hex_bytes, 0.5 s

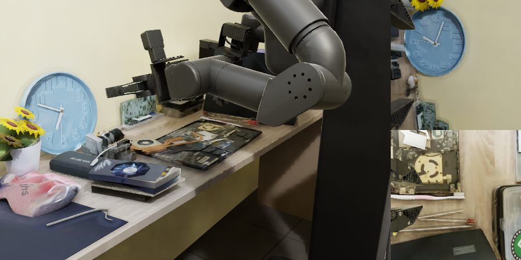R 101 408 1459, -15 98 9, 58 1 81, 36. L -200 282 1122, -67 27 69, 71 0 70, 108. Camera 499, 0 33 94, 100 0 0

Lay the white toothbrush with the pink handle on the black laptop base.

7947E38E18096A3814D3B800800800800800800000
